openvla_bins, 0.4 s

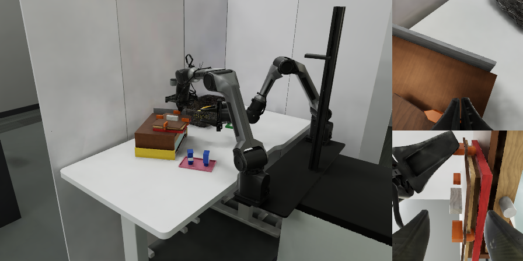R 30 -67 1436, -100 -1 1, -1 92 39, 45. L -74 -100 1479, -13 55 82, 98 -6 19, 0. Camera 636, 1 -92 -38

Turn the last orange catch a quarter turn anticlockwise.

128 128 128 128 128 128 117 121 128 130 128 128 129 0
